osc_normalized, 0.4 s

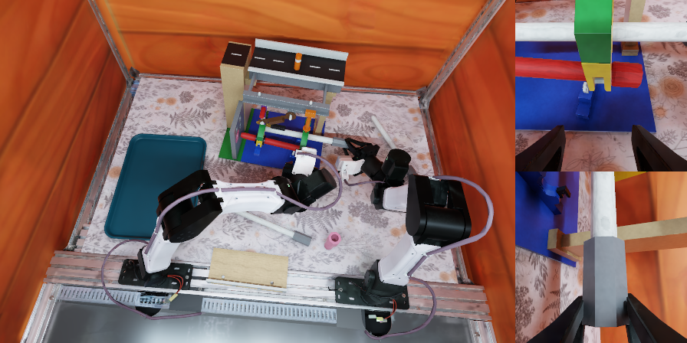R 428 -236 107, 81 55 -21, 27 -3 96, 28. L 335 -86 111, 85 -8 -52, -10 -99 -2, 49. Camera -135 19 940, 47 2 -88, 8 -100 2

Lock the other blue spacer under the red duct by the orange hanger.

[-0.006, 0.005, -0.002, 0.014, -0.027, 0.028, 1.00, 0.000, 0.000, 0.000, 0.000, 0.000, 0.000, -0.09]
